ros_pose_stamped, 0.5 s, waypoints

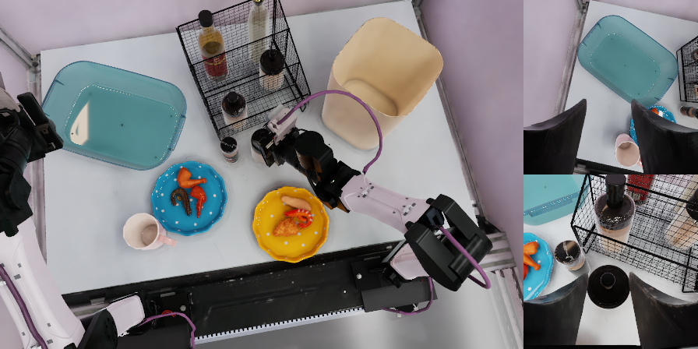R 360 -41 140, 77 56 -31, 59 -81 0, 50. L 352 371 385, 80 15 -58, 18 -98 0, 54. Camera 25 17 1046, 26 -4 -97, -17 -99 -1
right_pose: {position: {x: 0.3604, y: -0.0407, z: 0.1404}, orientation: {x: -0.769, y: -0.251, z: -0.558, w: 0.185}}
right_gripper: {position: 0.0498}
left_pose: {position: {x: 0.3517, y: 0.3707, z: 0.3848}, orientation: {x: -0.887, y: -0.078, z: -0.454, w: 0.042}}
left_gripper: {position: 0.0541}

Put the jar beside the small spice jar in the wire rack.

right_pose: {position: {x: 0.3604, y: -0.0407, z: 0.1401}, orientation: {x: -0.769, y: -0.251, z: -0.558, w: 0.185}}
right_gripper: {position: 0.0000}
left_pose: {position: {x: 0.3516, y: 0.3707, z: 0.3847}, orientation: {x: -0.886, y: -0.079, z: -0.454, w: 0.043}}
left_gripper: {position: 0.0544}
